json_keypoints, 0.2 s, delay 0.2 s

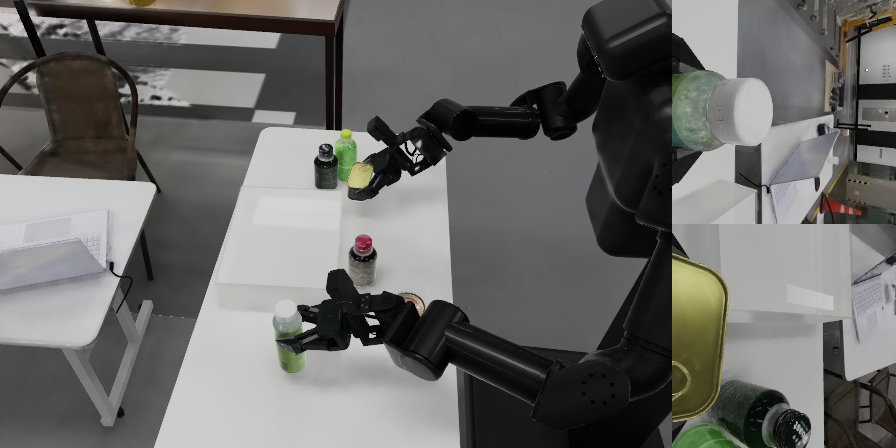R 519 -253 93, 76 -1 -65, -1 -100 0, 102. L 616 248 147, 94 -2 -35, -2 -100 0, 49. Camera 461 865 1050, 7 -71 -70, -99 -10 0
{"right": {"points": [427.9, -252.1, 170.2, 519.9, -191.9, 92.7, 519.0, -313.6, 92.7]}, "left": {"points": [503.8, 250.7, 189.2, 615.6, 214.0, 147.6, 616.9, 282.8, 147.3]}}

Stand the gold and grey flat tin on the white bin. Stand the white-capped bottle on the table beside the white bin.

{"right": {"points": [428.5, -245.1, 181.7, 519.9, -204.7, 104.1, 520.0, -285.3, 104.1]}, "left": {"points": [506.6, 247.5, 192.9, 619.1, 232.3, 152.0, 619.6, 258.3, 151.9]}}
